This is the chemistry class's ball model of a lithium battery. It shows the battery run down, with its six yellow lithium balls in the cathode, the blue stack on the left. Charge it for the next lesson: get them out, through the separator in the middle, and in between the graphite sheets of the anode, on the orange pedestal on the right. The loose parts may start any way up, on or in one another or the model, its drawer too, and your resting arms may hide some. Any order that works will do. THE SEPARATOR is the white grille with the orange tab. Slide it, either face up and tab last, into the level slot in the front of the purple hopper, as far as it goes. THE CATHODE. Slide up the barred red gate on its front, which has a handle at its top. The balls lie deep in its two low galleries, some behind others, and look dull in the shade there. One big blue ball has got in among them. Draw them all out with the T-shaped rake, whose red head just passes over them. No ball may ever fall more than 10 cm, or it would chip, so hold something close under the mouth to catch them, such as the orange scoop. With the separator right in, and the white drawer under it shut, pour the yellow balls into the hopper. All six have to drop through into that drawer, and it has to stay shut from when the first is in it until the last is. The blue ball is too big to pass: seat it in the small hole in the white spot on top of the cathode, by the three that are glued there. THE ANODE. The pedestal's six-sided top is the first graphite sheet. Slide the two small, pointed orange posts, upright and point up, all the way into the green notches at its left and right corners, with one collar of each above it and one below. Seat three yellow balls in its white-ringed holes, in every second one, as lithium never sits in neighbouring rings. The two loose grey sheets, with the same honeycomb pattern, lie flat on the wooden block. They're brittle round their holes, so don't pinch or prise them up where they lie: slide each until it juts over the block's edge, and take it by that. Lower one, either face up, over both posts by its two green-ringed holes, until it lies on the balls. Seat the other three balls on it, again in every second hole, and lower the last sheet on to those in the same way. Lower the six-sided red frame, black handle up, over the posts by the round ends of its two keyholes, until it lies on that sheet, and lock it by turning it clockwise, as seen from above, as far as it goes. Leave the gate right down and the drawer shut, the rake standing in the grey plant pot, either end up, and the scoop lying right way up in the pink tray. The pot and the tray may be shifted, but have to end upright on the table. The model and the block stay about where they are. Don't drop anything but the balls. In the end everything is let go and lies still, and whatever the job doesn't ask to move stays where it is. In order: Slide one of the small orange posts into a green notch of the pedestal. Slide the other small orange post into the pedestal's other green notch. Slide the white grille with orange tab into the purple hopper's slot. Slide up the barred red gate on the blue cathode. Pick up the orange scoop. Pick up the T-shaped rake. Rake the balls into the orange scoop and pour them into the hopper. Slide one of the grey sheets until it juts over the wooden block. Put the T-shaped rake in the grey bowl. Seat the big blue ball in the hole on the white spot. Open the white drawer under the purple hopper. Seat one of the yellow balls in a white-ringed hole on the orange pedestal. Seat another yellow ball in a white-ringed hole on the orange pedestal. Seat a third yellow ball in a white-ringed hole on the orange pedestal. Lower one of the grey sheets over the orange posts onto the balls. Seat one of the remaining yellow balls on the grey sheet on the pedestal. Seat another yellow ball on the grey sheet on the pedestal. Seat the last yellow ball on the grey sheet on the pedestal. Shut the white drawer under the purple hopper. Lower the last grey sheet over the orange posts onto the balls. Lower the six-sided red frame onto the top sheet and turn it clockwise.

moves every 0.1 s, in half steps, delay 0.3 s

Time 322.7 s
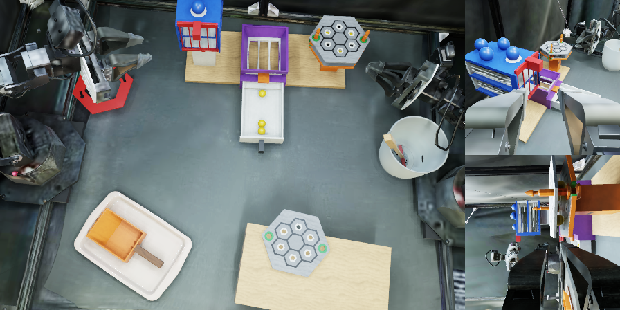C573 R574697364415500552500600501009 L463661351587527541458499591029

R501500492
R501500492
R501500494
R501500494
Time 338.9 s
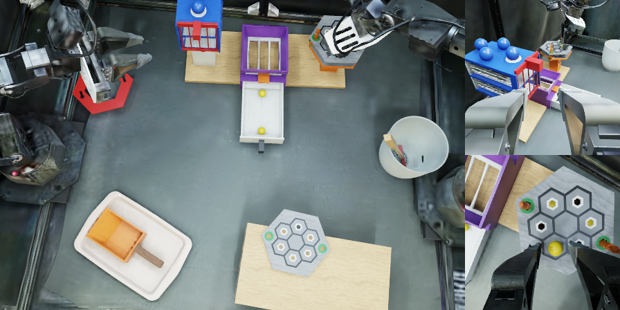C573 R559696374485594530590500543028 L463661351587527541458499591029

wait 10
R500478500
R500458500
R494434497
R487418493504502502500
R468446477506510503500
R446482456508514503500
R435506445510516501500
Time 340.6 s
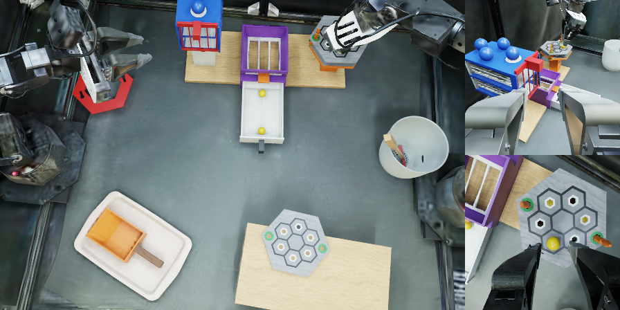C573 R560691374487595529591500542028 L463661351587527541458499591029

R435516443510514501500
R439526445510516499500
R441528445508516497500
R458522459506508498500
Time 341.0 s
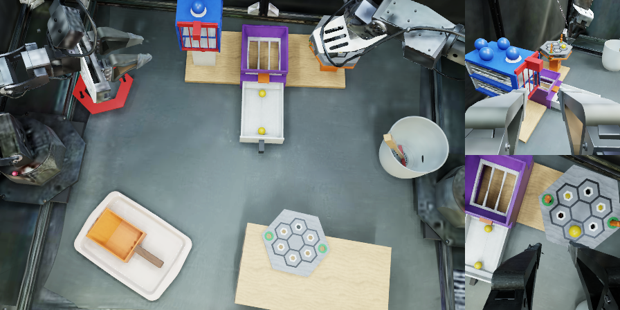C573 R551688367488593534595501531028 L463661351587527541458499591029

R459518461508508497500
R451518460508514499500
R438518449510516501500
R450510458508510499500
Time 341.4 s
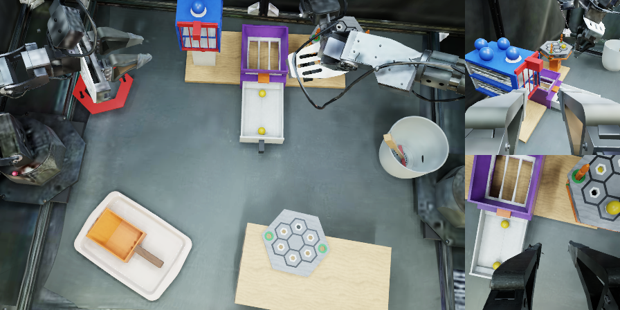C573 R543693358492592539598499521028 L463661351587527541458499591029

R453512460508510499500
R449514460508514501500
R440518449510516501500
R452510458508510499500
